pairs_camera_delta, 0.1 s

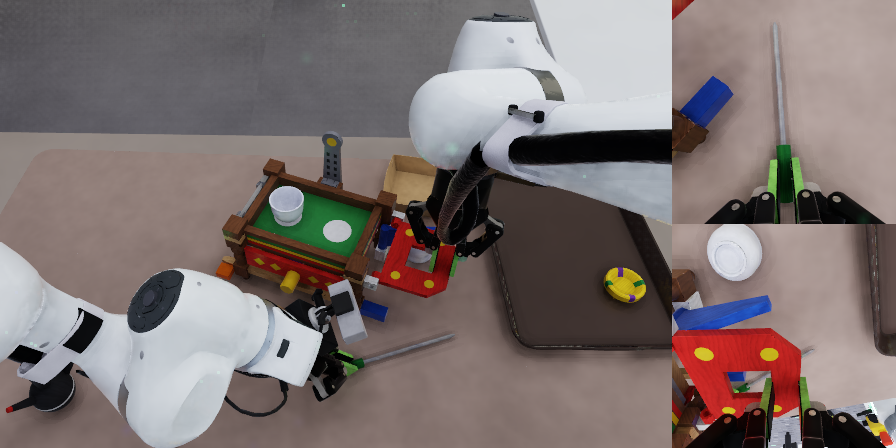R 158 58 755, -7 83 56, 95 24 -23, 25. L 13 208 761, 56 39 73, 29 73 -62, 14. Camera 743, 0 -63 -78

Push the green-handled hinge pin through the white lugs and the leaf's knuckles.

R: position x=+0 y=+0 z=+0 grip=-25 | L: position x=-3 y=+4 z=-10 rotation rx=-1.0 ry=-0.9 rz=-1.1 grip=-14
